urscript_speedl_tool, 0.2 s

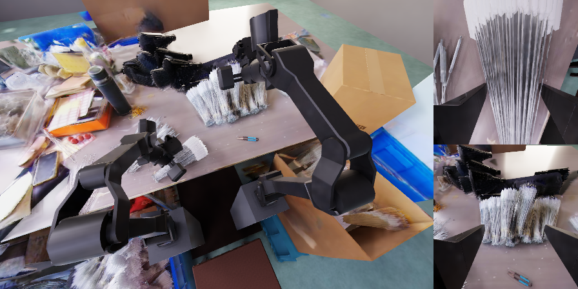R 77 326 473, -23 62 75, 95 -2 30, 86. L -174 591 273, 27 94 22, 65 -1 -76, 72. Camera 621, 0 85 52, 100 1 0

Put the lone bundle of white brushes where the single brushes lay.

speedl(in_tool([0.000, 0.000, 0.000, 0.00, 0.00, 0.00]), a=5) # right
rq_move(0) # right
speedl(in_tool([0.004, -0.005, -0.067, 0.00, 0.00, 0.01]), a=5) # left
rq_move(2) # left
